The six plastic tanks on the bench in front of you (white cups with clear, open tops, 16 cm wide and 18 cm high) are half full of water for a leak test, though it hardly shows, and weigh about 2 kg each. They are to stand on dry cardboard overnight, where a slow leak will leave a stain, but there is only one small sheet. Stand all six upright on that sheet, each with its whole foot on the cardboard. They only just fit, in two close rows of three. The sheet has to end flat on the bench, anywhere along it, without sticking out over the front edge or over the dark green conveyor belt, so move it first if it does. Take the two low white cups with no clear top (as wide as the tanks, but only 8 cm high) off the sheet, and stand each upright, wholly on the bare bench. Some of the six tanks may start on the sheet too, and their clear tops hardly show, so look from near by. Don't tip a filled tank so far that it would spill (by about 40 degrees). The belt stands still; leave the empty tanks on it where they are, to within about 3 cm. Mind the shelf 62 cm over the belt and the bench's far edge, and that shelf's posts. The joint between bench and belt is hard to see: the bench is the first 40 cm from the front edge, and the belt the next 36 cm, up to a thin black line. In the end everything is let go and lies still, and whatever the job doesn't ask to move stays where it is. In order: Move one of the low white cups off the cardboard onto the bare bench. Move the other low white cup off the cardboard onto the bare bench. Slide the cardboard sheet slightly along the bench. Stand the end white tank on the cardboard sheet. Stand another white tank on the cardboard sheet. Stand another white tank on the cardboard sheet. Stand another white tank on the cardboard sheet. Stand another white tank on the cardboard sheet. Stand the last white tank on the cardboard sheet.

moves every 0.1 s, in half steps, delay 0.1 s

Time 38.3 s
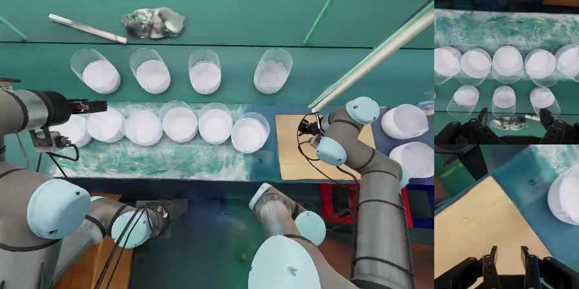C577 R585694304496600504415495552044 L404623308500588547400500500087

R314410541496416493500
R314412529496418493500
R326418516497424495500
R352432505497436495500
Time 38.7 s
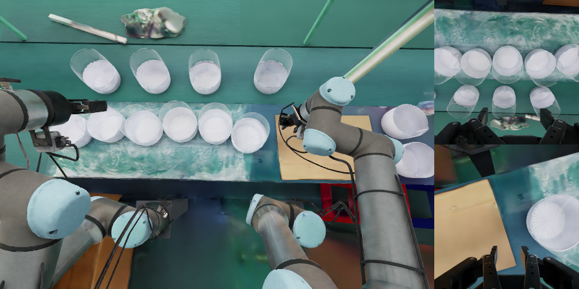C577 R564683309498600501402498521044 L404623308500588547400500500087

R390450499497452496500
R428468498498470498500
R459482498500482498500
R479490498500492498500
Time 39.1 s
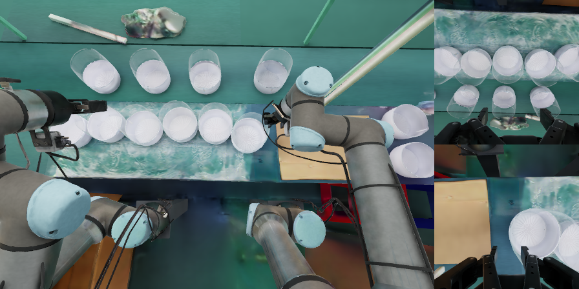C577 R551677309500600500400500502044 L404623308500588547400500500087

R489496498
R496498499
hold
hold
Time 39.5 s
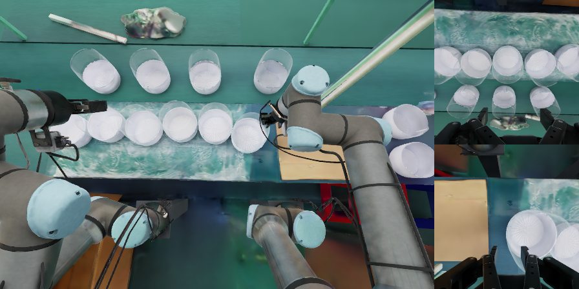C577 R550676309500600500400500500044 L404623308500588547400500500087

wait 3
R500514500
R500524500
R500536500
R500536498
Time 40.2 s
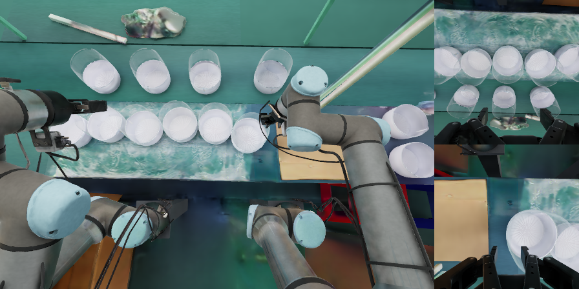C577 R550678309500600500400500500044 L404623308500588547400500500087

R500532498
R500526498
R500522498
R500520500
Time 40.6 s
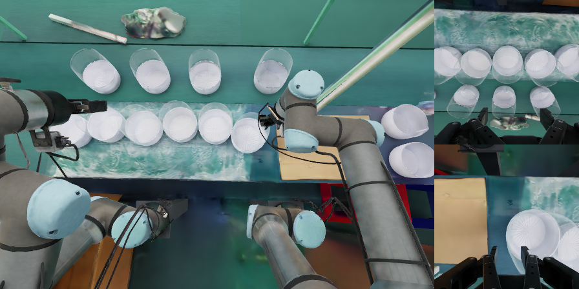C577 R550682309500600500400500500044 L404623308500588547400500500087

R500518500
R500516500
R500516500
R500516498
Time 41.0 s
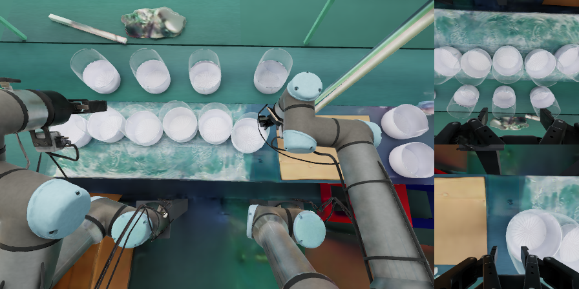C577 R550683309500600500400500500044 L404623308500588547400500500087

R500524498
R500534498
R500542498
R500546500
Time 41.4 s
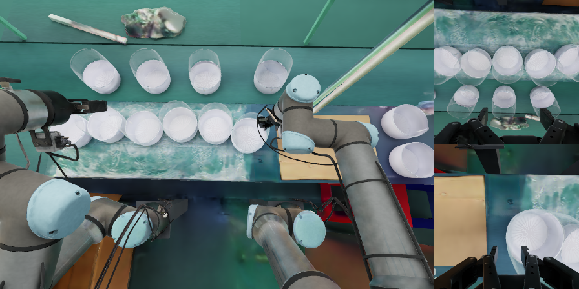C577 R550686309500600500400500500044 L404623308500588547400500500087

R500538500
R500540500
R500540498
R500540498
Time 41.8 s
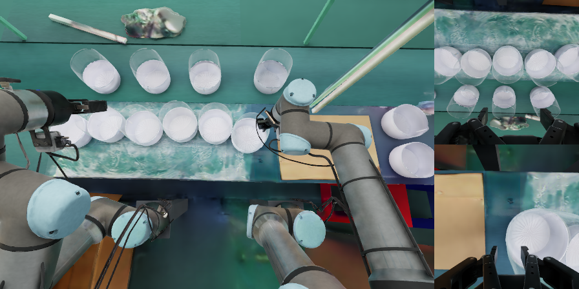C577 R550691309500600500400500500044 L404623308500588547400500500087

R500540498
R500538498
R500530498
R500526498
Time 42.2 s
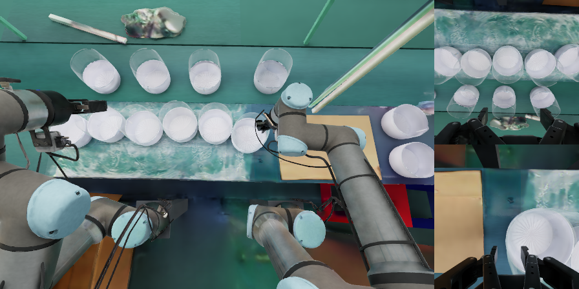C577 R550696309500600500400500500044 L404623308500588547400500500087

R500522498
R500516500500500502460
R500512500500500502460
R500508500500500502460
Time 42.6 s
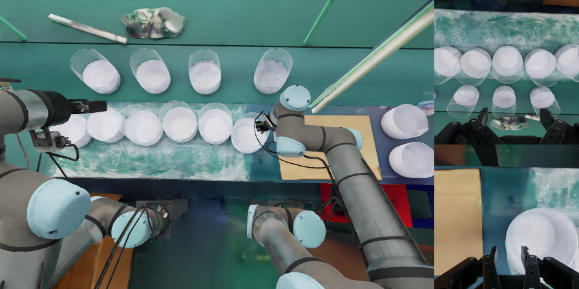C577 R550698309500600500400500500044 L404623308500588547400500500087

R500504500
R500504498500500500468
R500502498500500500483
R498502498500500500488
